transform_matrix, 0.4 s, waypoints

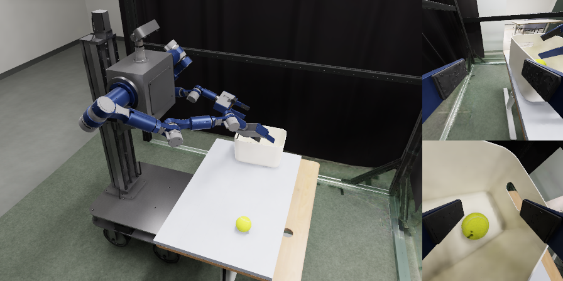R 563 209 131, 53 52 -66, 84 -38 38, 86. L 398 398 167, 95 0 -32, -1 -100 -4, 86. Camera 785 -1242 1112, -28 78 -56, 94 34 0
right matrix: 0.053 0.845 0.533 0.563 0.763 -0.378 0.524 0.209 0.644 0.379 -0.664 0.131; gripper: 0.086
left matrix: 0.325 -0.010 0.946 0.398 -0.039 -0.999 0.003 0.398 0.945 -0.038 -0.325 0.167; gripper: 0.086

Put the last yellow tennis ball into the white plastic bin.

right matrix: 0.061 0.842 0.536 0.564 0.757 -0.389 0.525 0.199 0.651 0.374 -0.661 0.212
left matrix: 0.325 -0.010 0.946 0.398 -0.038 -0.999 0.002 0.398 0.945 -0.037 -0.325 0.167
